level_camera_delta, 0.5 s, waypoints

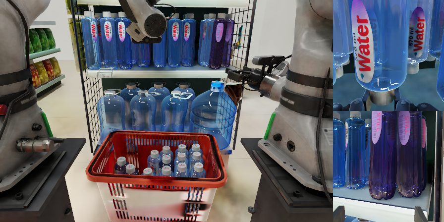R 288 177 873, -42 -10 90, 91 0 42, 89. L -111 -37 1013, -23 -13 97, -97 1 -23, 33. Camera 735, 0 39 92, 100 -1 0

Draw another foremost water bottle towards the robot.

R500500500500500500499 L500495505499499500468
